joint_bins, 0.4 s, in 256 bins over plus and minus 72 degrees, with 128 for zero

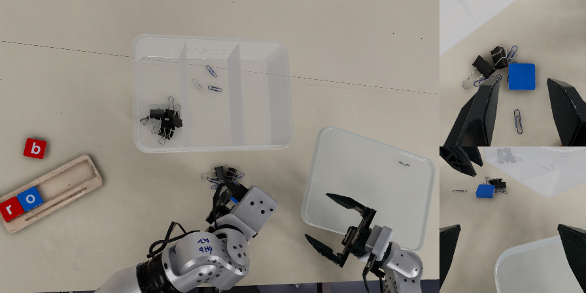R joints -1 -39 -11 -3 28 1 65, 242 -148 56, 51 84 -20, 85 -52 1, 82. L joints -50 31 -30 -18 -102 70 66, 273 10 54, 51 -38 -77, -60 -80 -1, 40. Camera 293 208 700, 11 -25 -96, 0 -97 25

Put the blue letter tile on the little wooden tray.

128 128 128 128 128 128 128 255 134 122 122 135 159 122 106 126
